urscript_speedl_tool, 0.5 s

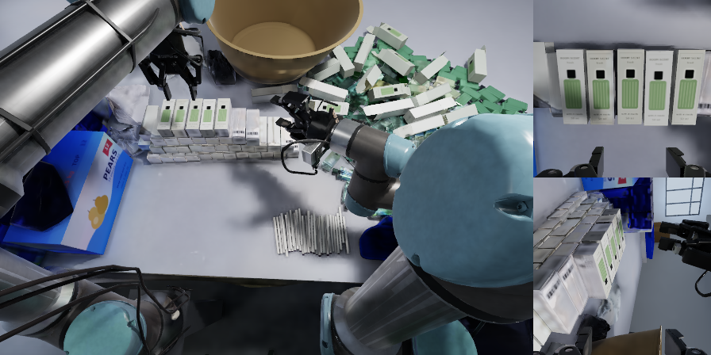R 18 511 424, -75 27 61, -20 -96 17, 67. L -222 487 454, 0 97 -26, 100 0 0, 59. Camera 750, -2 91 42, 100 2 0

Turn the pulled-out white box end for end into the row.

halt
